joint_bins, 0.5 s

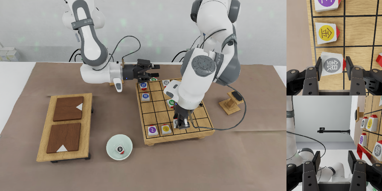R joints 0 6 20 -130 100 103 -46, 449 23 241, -8 100 0, 0 0 -100, 53. L joints -38 37 17 -63 -13 100 63, 675 105 163, 0 -5 -100, -99 -13 1, 43. Camera 1052 -54 873, -59 1 -81, 0 100 2

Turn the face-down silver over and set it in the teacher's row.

128 128 128 128 128 128 128 152 128 129 128 125 127 131 129 10
